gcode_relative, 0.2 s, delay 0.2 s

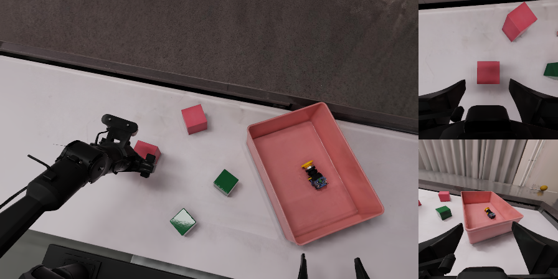R 176 -264 150, 97 13 -21, 16 -98 13, 100. L 318 218 99, 33 -4 -94, -13 -99 0, 92. Camera 163 -9 754, 35 7 -94, 22 -98 0

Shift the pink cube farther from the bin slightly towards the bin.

T2 G91 G1 X9.6 Y-2.6 Z-23.8 A0.0 B-0.1 C0.3 S87.2
